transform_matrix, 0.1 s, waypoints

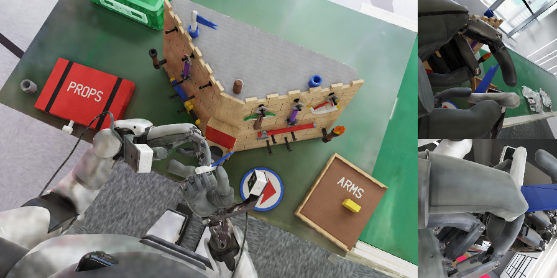R 289 -4 292, 11 11 99, 55 82 -15, 10, tips 96 106 119, 78 138 116, 44 105 59, 26 112 67, 5 111 69. L 266 19 349, -51 -85 -13, -74 51 -43, 24, tips 46 -105 136, 37 -153 130, 12 -108 69, -7 -113 76, -29 -111 74. Camera 183 -33 974, 22 9 -97, 36 -93 0
right matrix: 0.830 0.548 0.107 0.289 -0.558 0.823 0.109 -0.004 -0.028 -0.150 0.988 0.292; gripper: 0.010; thumb: 0.096 0.106 0.119; index: 0.078 0.138 0.116; middle: 0.044 0.105 0.059; ring: 0.026 0.112 0.067; little: 0.005 0.111 0.069
left matrix: -0.432 -0.743 -0.511 0.266 0.119 0.515 -0.849 0.019 0.894 -0.428 -0.133 0.349; gripper: 0.024; thumb: 0.046 -0.105 0.136; index: 0.037 -0.153 0.130; middle: 0.012 -0.108 0.069; ring: -0.007 -0.113 0.076; little: -0.029 -0.111 0.074

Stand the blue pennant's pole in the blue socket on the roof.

right matrix: 0.828 0.552 0.103 0.289 -0.561 0.822 0.102 -0.003 -0.028 -0.142 0.989 0.292; gripper: 0.000; thumb: 0.096 0.105 0.120
left matrix: -0.432 -0.742 -0.512 0.268 0.119 0.516 -0.848 0.027 0.894 -0.428 -0.135 0.349; gripper: 0.028; index: 0.037 -0.152 0.130
